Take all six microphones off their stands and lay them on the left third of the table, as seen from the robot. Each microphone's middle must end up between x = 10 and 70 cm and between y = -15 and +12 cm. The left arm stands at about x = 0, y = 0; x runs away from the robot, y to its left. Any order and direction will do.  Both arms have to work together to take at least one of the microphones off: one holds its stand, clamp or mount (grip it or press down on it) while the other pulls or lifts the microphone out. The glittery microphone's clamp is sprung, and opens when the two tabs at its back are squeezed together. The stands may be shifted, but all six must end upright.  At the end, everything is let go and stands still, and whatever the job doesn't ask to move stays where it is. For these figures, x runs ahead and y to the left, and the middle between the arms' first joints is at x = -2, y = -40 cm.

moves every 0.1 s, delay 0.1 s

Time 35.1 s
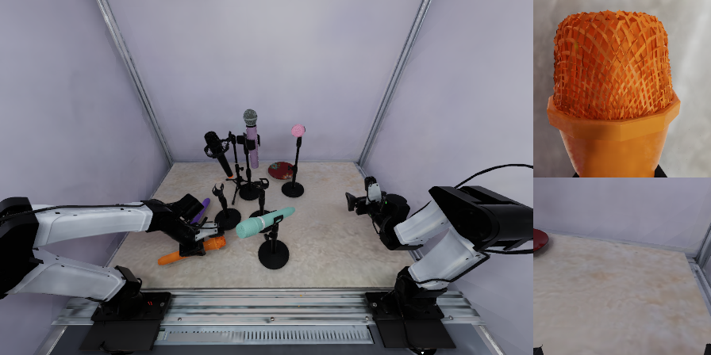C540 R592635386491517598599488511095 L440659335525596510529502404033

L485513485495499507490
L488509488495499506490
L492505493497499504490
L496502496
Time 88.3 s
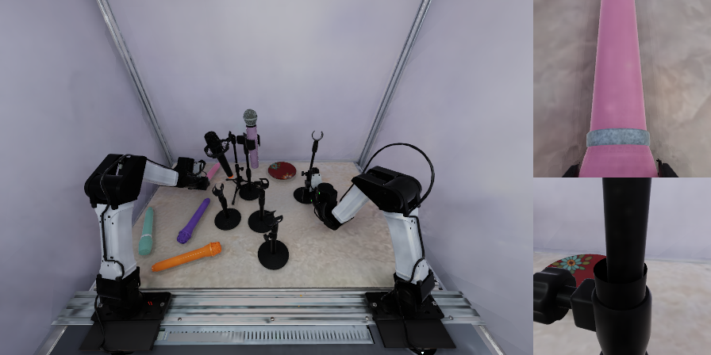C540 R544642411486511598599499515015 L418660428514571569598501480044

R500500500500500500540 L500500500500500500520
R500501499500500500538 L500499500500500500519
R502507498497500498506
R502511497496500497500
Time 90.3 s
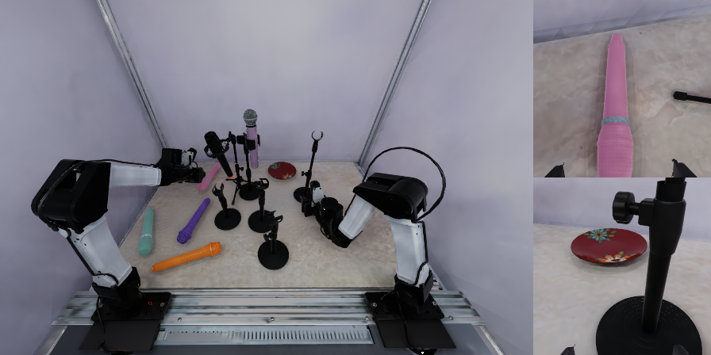C540 R540647393474516595596497527057 L417633415515559579598501481062

R470485498505488504500 L504465473506498496500
R467485502505487504500 L505468471506498496500
R464486505505486504500 L506470465505498496500
R468490504504488503500 L506473472505498496500
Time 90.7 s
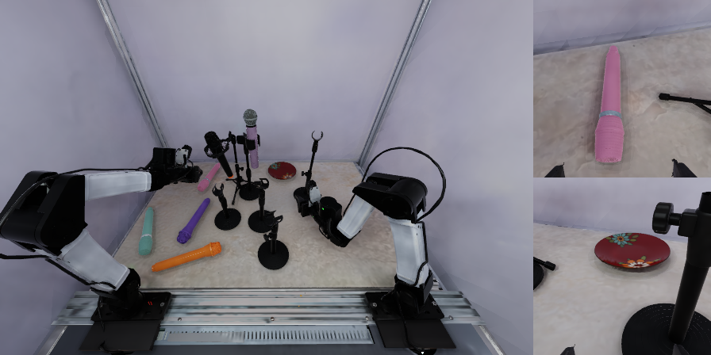C540 R533644393464513593593500536057 L419623407516553583598500481062

R469496503503487501500 L508470473506497497500
R468498503502486500500 L509473472506497497500
R464499504503485500500 L512474467505497497500
R469499504502487500500 L508477473505497497500
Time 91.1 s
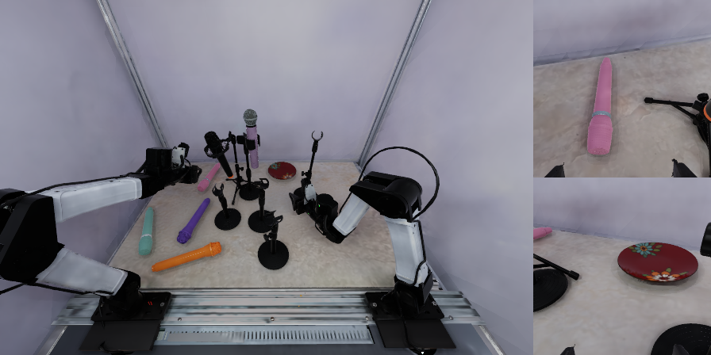C540 R526643395455511589589502545057 L424614398518547587598500480062

R470501504502487499500 L509474475506497497500
R470501504502487499500 L511476476506497498500
R467500507503486499500 L516476473507497498500
R472501505502488499500 L512478478506497498500
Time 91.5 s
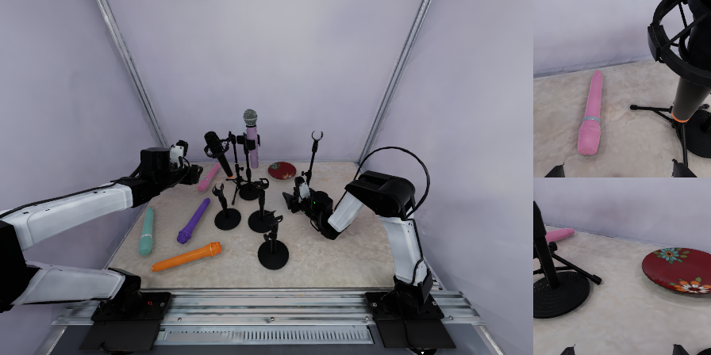C540 R519644397446510583584502554057 L430605391519539590598501479062

R473502505502487499500 L514477483507496497500
R473502506502487499500 L517477488508495497500
R470502509503486499500 L524475488509495497500
R475501507503488499500 L521475491509496496500
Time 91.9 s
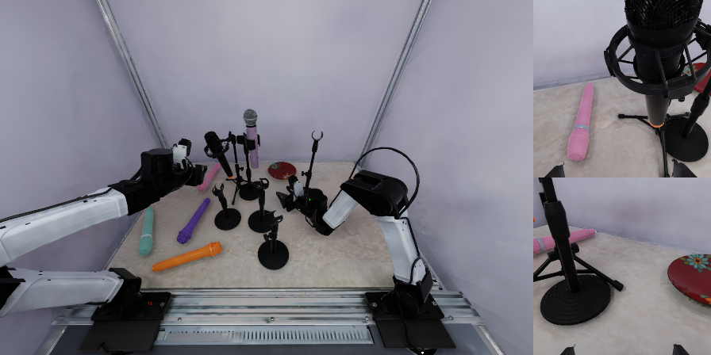C540 R511645399437509577577503563057 L438600385520533592597503478062

R476502506503488499500 L520469497511494495500
R475503506503488499500 L522465502513493494500
R471503508503486499500 L530461504515493493500
R476503506503488499500 L527462504514495493500
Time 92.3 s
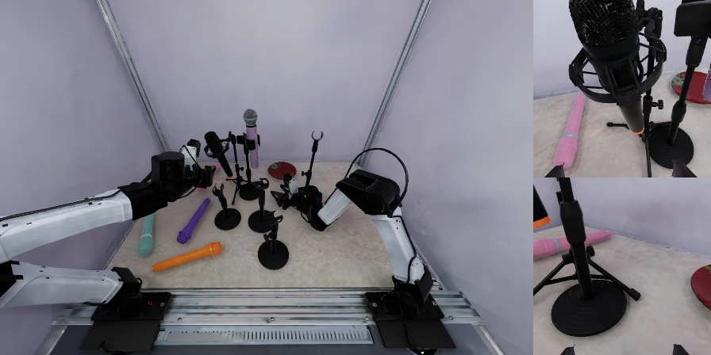C540 R505645402430508571571503570057 L447597382519527594598505479062

R476505505502488499500 L526460507515494492500
R476507505502487499500 L527459509515494492500
R473508507503486499500 L535457510516494492500
R478507505503488499500 L530463507514496493500
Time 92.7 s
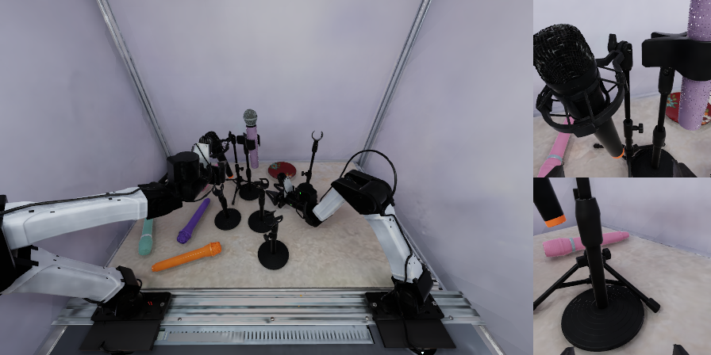C540 R499647404423507563563503578057 L458591384518516597598504481062

R478508503503489499500 L528464509514495493500
R477509503503489499500 L528464512514494493500
R474509504503489500500 L533464514515495492500
R477508503503490499500 L531468511513496493500
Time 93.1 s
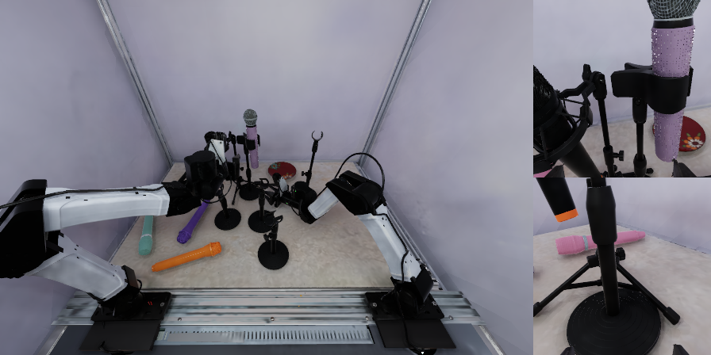C540 R493650406417506556556503583057 L469586387516506599599504484062

R485506500502492499500 L522473511511497493500
R490502498502494499500 L516472512510497493500
R493499498503496500500 L514473513509497493500
R495498499503497500500 L513478511508498495500
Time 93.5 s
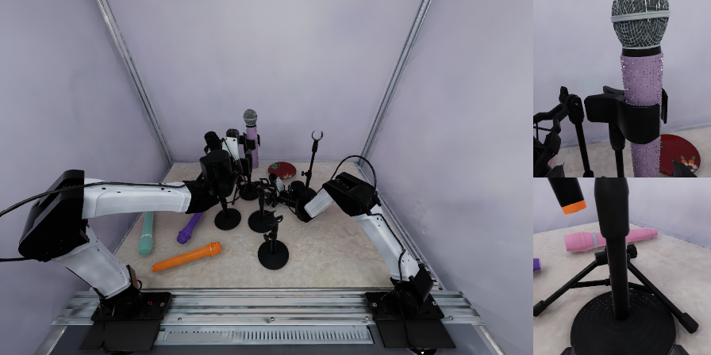C540 R490652406415507552552503585057 L476583391513498599599502487062

R495499499503498500500 L511482509507499496500
R496498500503498500500 L509483507506499496500
R496498500503499500500 L509482507505499496500
R497498499 L509482507505499496500
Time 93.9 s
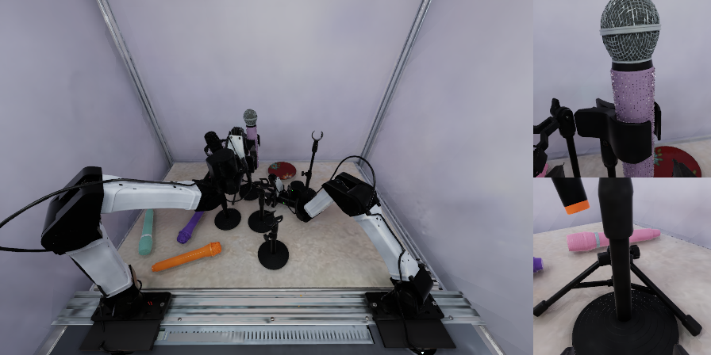C540 R490652407414507551551502586057 L479583393512494599599502488062

R498498499 L509484506505500496500
R499498499 L509486506504500496500
R499498499 L507487504504500497500
R499498499 L505487502503500497500
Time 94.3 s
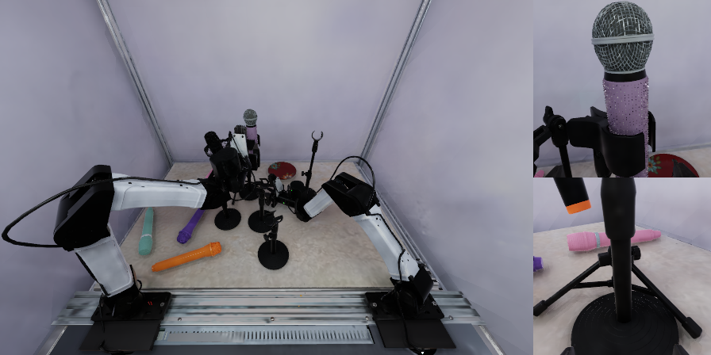C540 R490652407414507551551501586057 L481582395512492599599502489062

R499498499 L502487501503500497500
L502487501502500497500
R499498499 L502488501502500497500
L502488501502500497500
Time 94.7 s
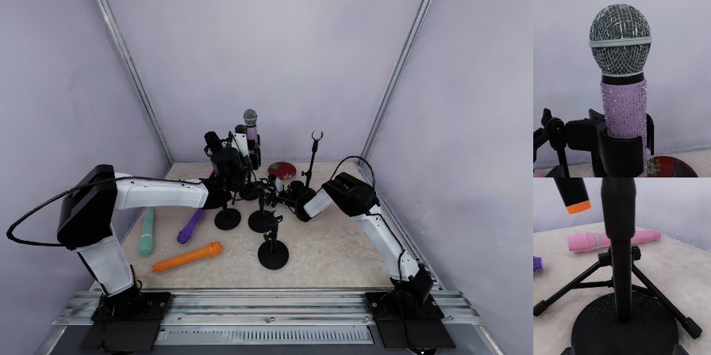C540 R490652407414506551551501586057 L481581395511491599599501489062

L502490500
L502495500
hold
hold
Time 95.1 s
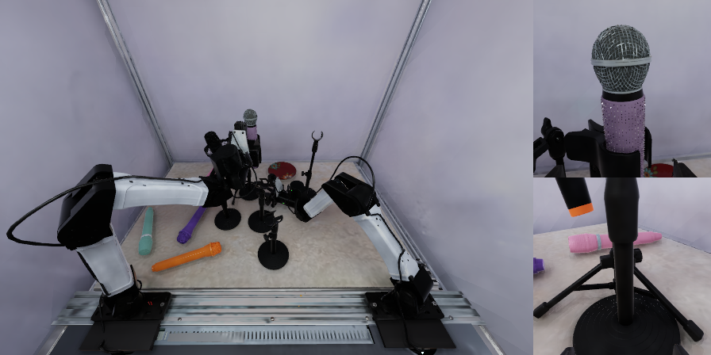C540 R489651406414506550551501586057 L481578395511489599599499489062

hold
hold
hold
hold
R493500504500499500500 L500498508500500500529
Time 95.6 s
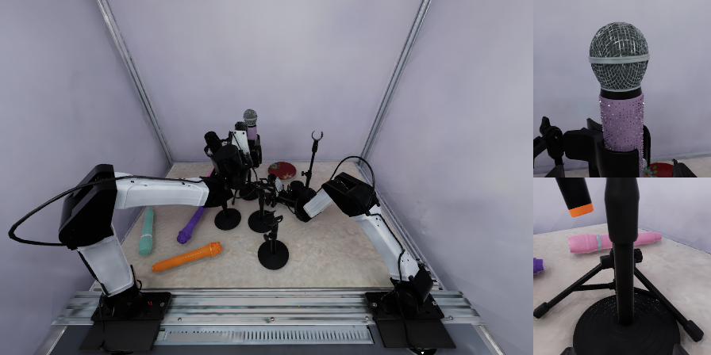C540 R489651406414506550551501586057 L481579395511489599599499489062

R487499508501499499500 L501496517500500500529
R481499511 L502496523500500500518
R480503510500499498500 L502499527
R480507509498499497500 L501504528498501503500
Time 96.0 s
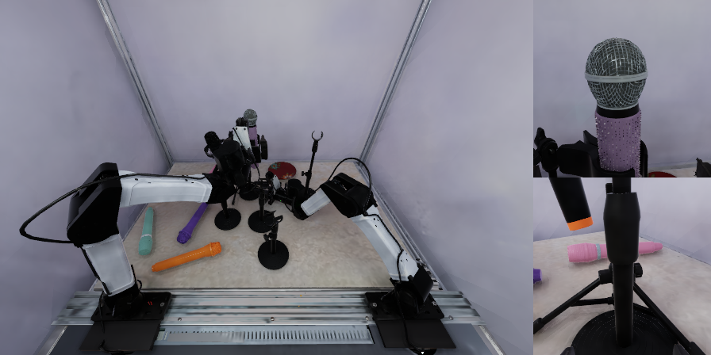C540 R484648409413501549549499587057 L482575399509487599599497490091

R482511510497500497500 L503505527498502503500
R488512508497500496500 L504505518498503502500
R490512508497501496500 L504505517498503502500
R491511507497501496500 L504505515498503502500
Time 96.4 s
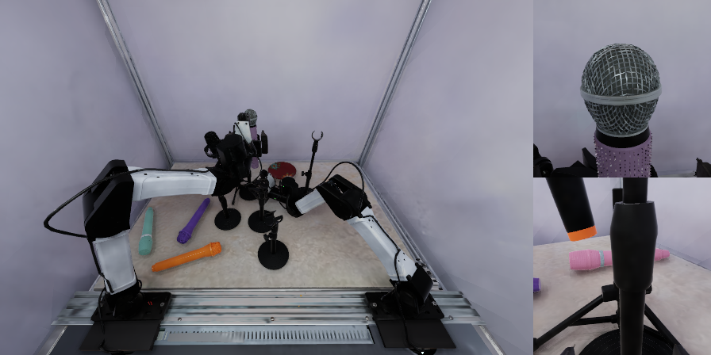C540 R479649411412502548548498588057 L483575405509488599600498491091

R490509508497501497500 L503503517498503501500
R492509506497501497500 L501505514498503501500
R494509506497501497500 L501506513498503502500
R495510506497501497500 L502505512498503502500
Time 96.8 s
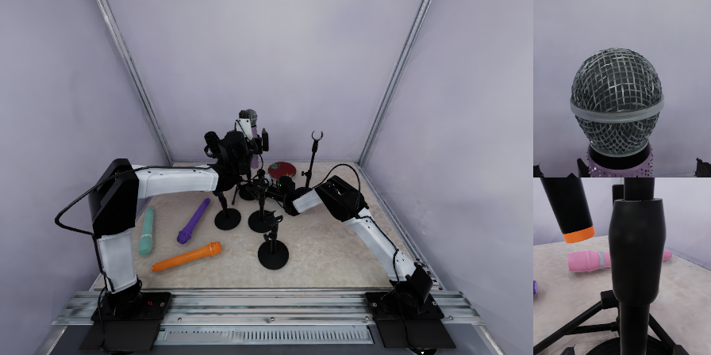C540 R476649413412502547547498588057 L483575409509488599600498490091

R494509507497502497500 L503504513498503501500
R493508507497502497500 L502504514498502501500
R493508506497501497500 L501505513498502501500
R495508505497501497500 L501506510498502501500
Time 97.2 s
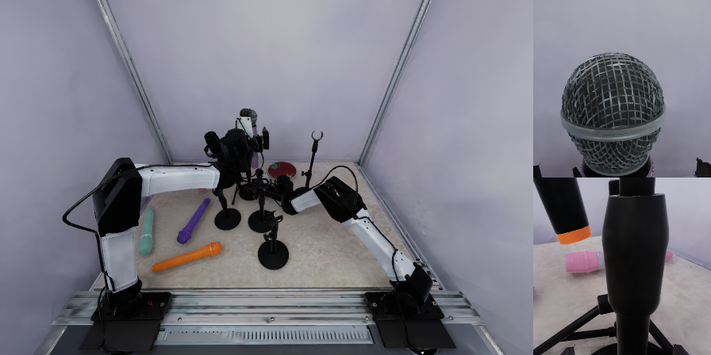C540 R474649414412502548548498588057 L484574411510487599600498490091

R498508504497501497500 L500507508498502501500
R500509503497502497500 L500506505498502501500
R501508503498502497500 L500505505
R501507503498501497500 L499504505
